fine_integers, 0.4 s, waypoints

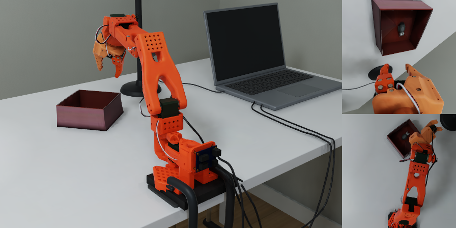R 331 -56 119, 60 -9 -79, 61 69 39, 33. Camera -509 399 382, 74 -56 -37, -61 -79 0
33103,-5646,11903,10174,22829,2333,3349

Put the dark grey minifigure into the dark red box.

33087,-5842,12257,10199,22769,2329,3418
